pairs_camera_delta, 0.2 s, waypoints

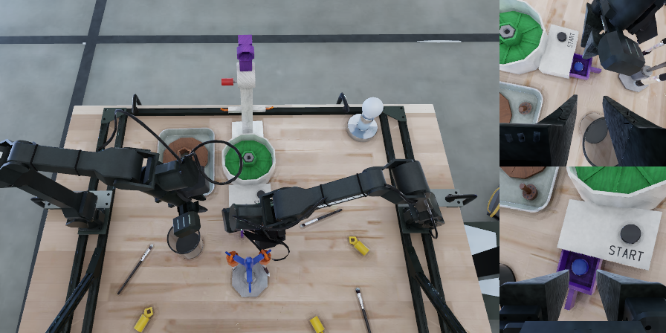R -1 124 981, -34 7 94, 93 -15 35, 30. L -117 93 880, 52 35 78, 19 84 -51, 26. Camera 1020, -1 -42 -91

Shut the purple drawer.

R: position x=+10 y=-2 z=-3 rotation rx=-4.9 ry=-2.7 rz=+8.7 grip=-1 | L: position x=+7 y=+7 z=+6 rotation rx=-3.0 ry=-4.1 rz=-2.8 grip=+1
